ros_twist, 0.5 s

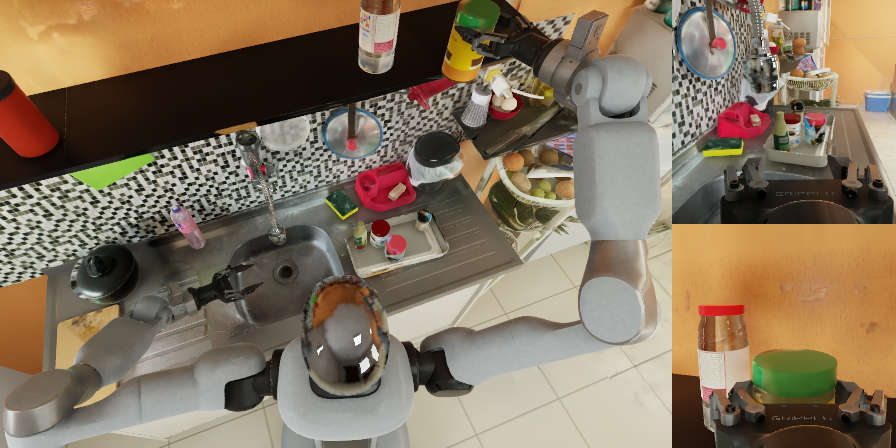R 564 -290 809, 84 53 -8, 53 -85 0, 80. L 320 242 209, 46 -86 -21, -88 -47 0, 66. Camera -177 11 1243, 54 -1 -84, -5 -100 -2

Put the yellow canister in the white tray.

right_twist: {linear: {x: -0.075, y: -0.028, z: -0.115}, angular: {x: 0.00, y: 0.00, z: 0.00}}
right_gripper: {position: 0.063}
left_twist: {linear: {x: 0.000, y: 0.000, z: 0.000}, angular: {x: 0.00, y: 0.00, z: 0.00}}
left_gripper: {position: 0.066}
